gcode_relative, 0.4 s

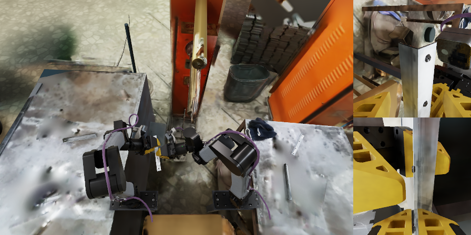R 191 123 88, -16 97 -20, 1 -20 -98, 1. L 232 142 80, 15 -82 -56, 11 -55 83, 46. Camera -81 46 921, 49 -1 -87, 0 -100 1

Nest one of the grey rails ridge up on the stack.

T1 G91 G1 X0.2 Y-0.1 Z-0.8 A-0.3 B0.2 C-0.2 S0.0
T2 G91 G1 X-0.8 Y-1.0 Z-0.1 A-0.1 B0.3 C0.1 S41.9
